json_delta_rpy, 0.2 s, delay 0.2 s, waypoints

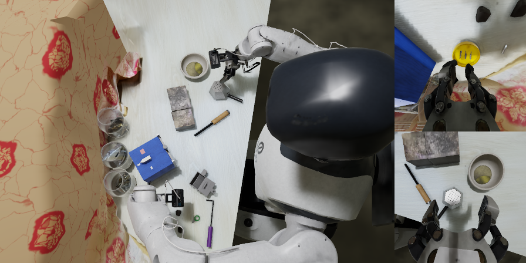R 293 -394 142, 54 20 -82, 35 -94 0, 100. L 441 208 68, 0 0 -100, -25 97 0, 18. Camera 269 191 1206, 6 -27 -96, -98 -20 0

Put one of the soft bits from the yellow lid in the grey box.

{"right": {"position": {"x": 0.4, "y": -0.2, "z": 0.8}, "rotation": {"roll": 0.1, "pitch": -0.1, "yaw": 0.2}}, "left": {"position": {"x": -3.3, "y": -0.8, "z": -20.5}, "rotation": {"roll": 0.1, "pitch": 0.0, "yaw": -6.7}, "grip": 0.14}}
